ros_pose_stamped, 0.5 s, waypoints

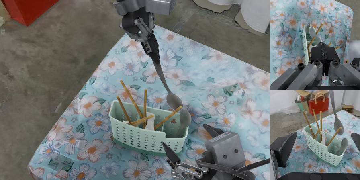R 443 -144 306, 46 80 -39, 86 -51 -5, 88. L 549 -21 335, -10 -53 -84, -94 -22 25, 3. Camera 159 -217 868, 47 30 -83, 54 -84 0
right_pose: {position: {x: 0.4435, y: -0.1441, z: 0.3056}, orientation: {x: -0.733, y: -0.398, z: -0.470, w: 0.291}}
right_gripper: {position: 0.0877}
left_pose: {position: {x: 0.5491, y: -0.0210, z: 0.3349}, orientation: {x: 0.770, y: -0.573, z: 0.123, w: 0.251}}
left_gripper: {position: 0.0031}

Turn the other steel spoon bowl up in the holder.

right_pose: {position: {x: 0.4576, y: -0.1532, z: 0.3313}, orientation: {x: -0.710, y: -0.391, z: -0.463, w: 0.358}}
right_gripper: {position: 0.0740}
left_pose: {position: {x: 0.5416, y: -0.0049, z: 0.4016}, orientation: {x: 0.748, y: -0.555, z: 0.186, w: 0.314}}
left_gripper: {position: 0.0000}
